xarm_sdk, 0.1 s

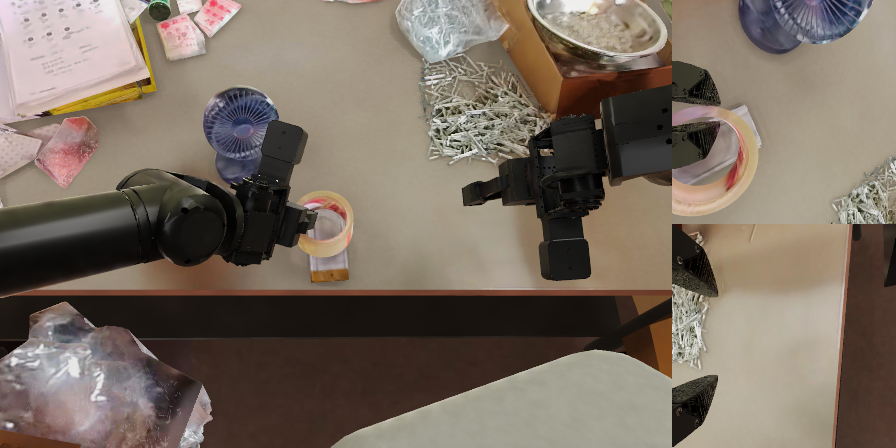R 510 -218 121, 34 0 -94, 0 100 0, 77. L 537 93 72, 51 -23 -83, -42 -91 0, 15. Camera 135 64 815, 45 -3 -89, -8 -100 0
right.set_servo_cartesian([509.5, -218.4, 121.1, -179.8, 20.1, 180.0])
right.set_gripper_position(713)
left.set_servo_cartesian([537.0, 93.2, 72.1, -179.7, -33.8, -24.9])
left.set_gripper_position(134)

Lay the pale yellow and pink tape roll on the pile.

right.set_servo_cartesian([509.6, -218.6, 121.1, -179.8, 20.1, 179.8])
right.set_gripper_position(712)
left.set_servo_cartesian([537.3, 92.3, 68.0, -179.7, -33.8, -24.9])
left.set_gripper_position(0)
